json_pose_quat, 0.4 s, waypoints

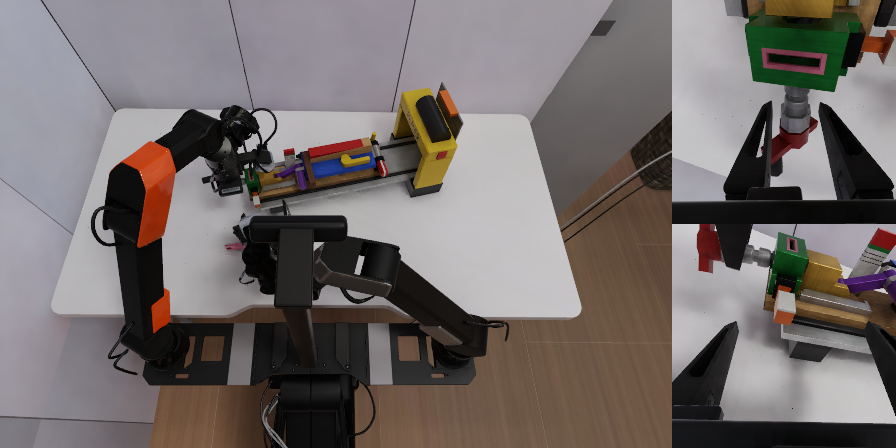R 278 109 75, 97 19 -14, 22 -94 26, 96. L 345 188 88, 23 9 -97, -94 -25 -24, 35. Camera -178 -37 896, 46 -2 -89, -1 -100 2
{"right": {"position": [0.278, 0.109, 0.075], "rotation": [0.025, 0.735, 0.173, 0.656], "gripper": 0.096}, "left": {"position": [0.345, 0.188, 0.088], "rotation": [0.104, -0.787, 0.605, -0.063], "gripper": 0.035}}

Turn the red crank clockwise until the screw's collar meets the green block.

{"right": {"rotation": [0.025, 0.735, 0.172, 0.655], "gripper": 0.097}, "left": {"position": [0.340, 0.188, 0.108], "rotation": [0.103, -0.789, 0.603, -0.063], "gripper": 0.036}}
